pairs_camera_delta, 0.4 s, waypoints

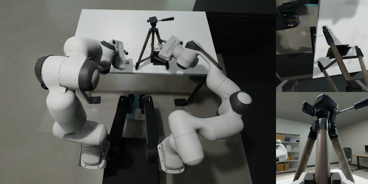R 158 -347 1138, -84 -53 9, 52 -75 39, 19. L -76 -236 1124, 73 12 67, -10 -95 29, 58. Camera 1116, 1 -46 -89

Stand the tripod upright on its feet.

R: position x=+9 y=+8 z=+11 rotation rx=+2.1 ry=-2.8 rz=+0.8 grip=-19 | L: position x=+31 y=-24 z=+25 rotation rx=-4.1 ry=-0.2 rz=-15.1 grip=+3
